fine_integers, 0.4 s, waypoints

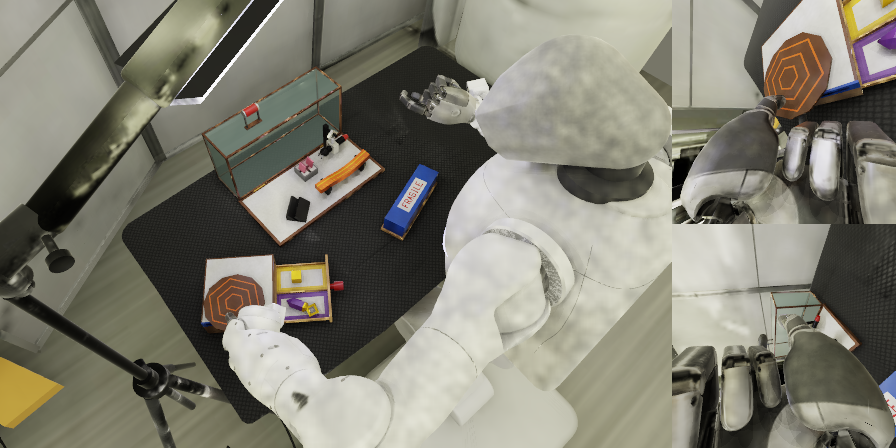R 496 -143 233, 99 7 -11, -1 -78 -62, 34, tips -42 -76 200, -38 -116 199, -18 -77 99, 1 -78 93, 19 -85 82. L 341 517 76, 79 -31 -53, -49 20 -85, 35, tips -49 76 197, -48 121 199, -21 74 101, -1 77 95, 18 83 84. Camera -48 557 1043, 40 -33 -86, -64 -76 0
49557,-14281,23326,-19419,6074,-16968,3401,-4179,-7593,19956,-3824,-11556,19909,-1843,-7687,9944,125,-7831,9312,1904,-8479,8184,34058,51694,7622,-13158,19468,-10754,3522,-4855,7621,19724,-4758,12108,19879,-2093,7403,10121,-95,7661,9469,1754,8302,8351

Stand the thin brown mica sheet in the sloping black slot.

49552,-14266,23329,-19419,6051,-16970,3561,-4169,-7627,19947,-3809,-11513,19896,-1844,-7689,9943,127,-7829,9315,1904,-8480,8184,34265,51305,7331,-10971,15882,-13878,3392,-4856,7620,19725,-4758,12109,19879,-2093,7403,10121,-98,7666,9464,1754,8303,8350
